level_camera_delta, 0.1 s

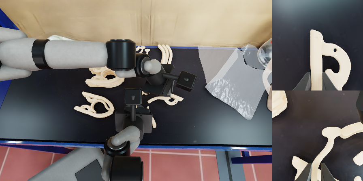R -17 509 175, 4 61 79, 100 0 -5, 9. L 91 504 216, 46 87 -17, -43 5 -90, 11. Camera 550, -3 91 41, 100 3 0

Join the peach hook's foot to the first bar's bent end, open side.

R501500499500500500491 L494502500499500501489
